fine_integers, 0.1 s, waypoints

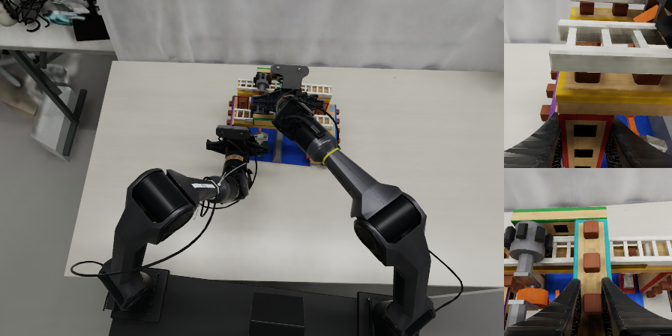R 481 -7 221, 71 3 -70, 4 -100 0, 15. L 432 104 110, 92 4 -39, 4 -100 -1, 31. Camera -38 35 950, 39 3 -92, 11 -99 2
48059,-742,22136,-28794,-614,-12116,1492,43197,10387,10973,-25964,-396,-17216,3127

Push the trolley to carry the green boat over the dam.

48202,-1112,22131,-28953,-578,-12014,1466,43418,10210,10973,-26011,-374,-17205,0
